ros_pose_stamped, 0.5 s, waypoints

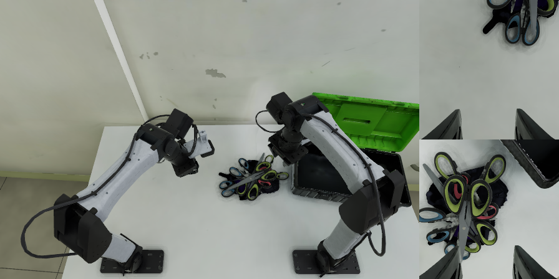R 279 -173 187, -1 0 -100, -81 -59 1, 41. L 265 113 175, 14 -32 -94, -92 -40 0, 42. Camera -98 35 918, 53 3 -85, 1 -100 -3
right_pose: {position: {x: 0.2788, y: -0.1732, z: 0.1872}, orientation: {x: 0.892, y: -0.453, z: -0.007, w: 0.003}}
right_gripper: {position: 0.0407}
left_pose: {position: {x: 0.2649, y: 0.1131, z: 0.1753}, orientation: {x: 0.824, y: -0.538, z: 0.150, w: 0.098}}
left_gripper: {position: 0.0425}

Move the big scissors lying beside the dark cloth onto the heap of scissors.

right_pose: {position: {x: 0.2815, y: -0.1761, z: 0.1975}, orientation: {x: 0.892, y: -0.451, z: 0.007, w: -0.014}}
right_gripper: {position: 0.0418}
left_pose: {position: {x: 0.2650, y: 0.1130, z: 0.1754}, orientation: {x: 0.823, y: -0.538, z: 0.151, w: 0.098}}
left_gripper: {position: 0.0426}
